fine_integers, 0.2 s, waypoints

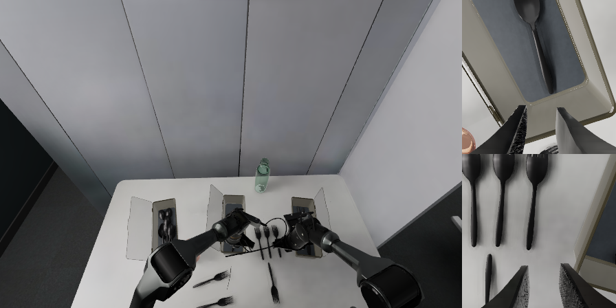R 260 -212 100, 14 4 -99, 13 -99 -2, 24. L 291 11 84, 9 8 -99, -42 -90 -11, 21. Camera -62 36 976, 68 -4 -73, -5 -100 1
25970,-21158,10015,-30974,-1962,-2268,2376,29055,1078,8424,-29715,6588,-1032,2104

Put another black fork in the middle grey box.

28853,-19355,6644,-31375,-642,-279,2433,22037,5270,10373,-27144,13322,392,2710
